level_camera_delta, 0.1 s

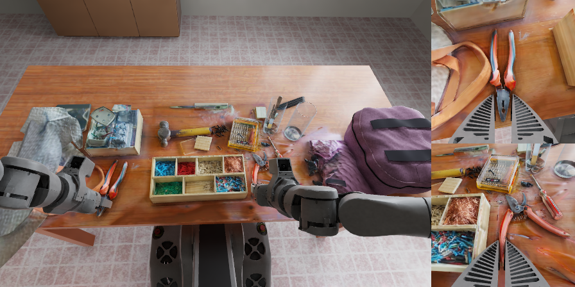R 159 723 275, -14 88 46, 99 12 7, 9. L -326 720 211, 2 98 18, 99 0 -14, 34. Camera 742, 3 85 52, 100 -3 0

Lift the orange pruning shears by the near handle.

R500487502500500500491 L500500500500500500501
